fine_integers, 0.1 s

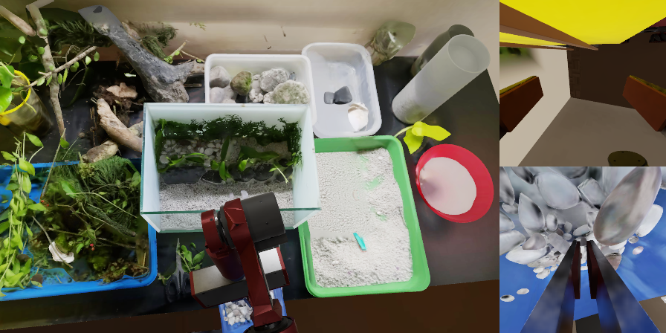R 385 -131 35, -35 -25 -90, 18 -96 20, 6. L 342 497 392, 29 0 -96, -96 -1 -29, 92. Camera 418 -54 780, 31 -12 -94, -8 -99 10
38544,-13086,3495,28496,2014,-5575,607,34200,49703,39208,-20721,20577,-3010,9159

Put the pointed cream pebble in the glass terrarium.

38392,-13077,3601,28483,2013,-5574,182,34201,49700,39208,-20733,20541,-3003,9159
